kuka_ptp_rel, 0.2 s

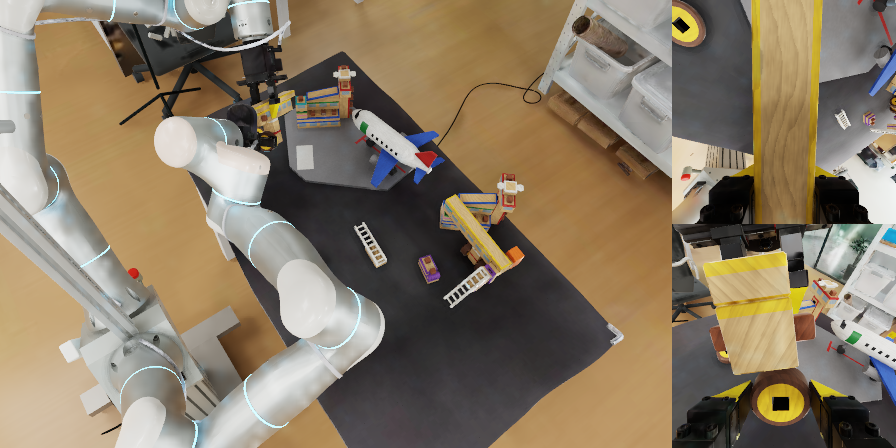R joints 22 -65 19 108 -111 34 73, 517 207 187, 63 30 -72, 63 -74 24, 51. L joints -14 -28 28 91 -7 10 -30, 557 261 215, -27 -64 -71, 67 -66 34, 31. Camera 181 -611 1260, 28 41 -87, 83 -56 0

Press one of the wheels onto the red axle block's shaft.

R: PTP_REL {A1 -0.20, A2 0.07, A3 -0.15, A4 0.03, A5 -0.19, A6 0.20, A7 -0.05}
R: GRIP(11.6)
L: GRIP(0.0)
